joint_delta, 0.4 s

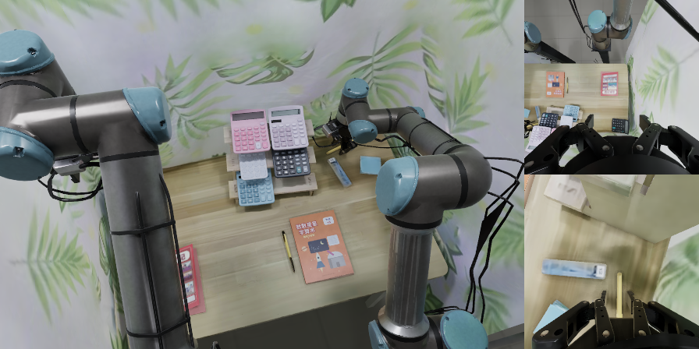R joints 81 -52 85 -122 -90 66, 704 -286 18, 0 1 -100, 97 26 0, 42. L joints 85 -89 55 -57 -90 -4, 445 399 537, 0 0 -100, 2 100 0, 87. Camera -23 191 1201, 50 -13 -86, -25 -97 0

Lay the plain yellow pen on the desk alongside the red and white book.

R499503503495498503458 L500500500500500500501
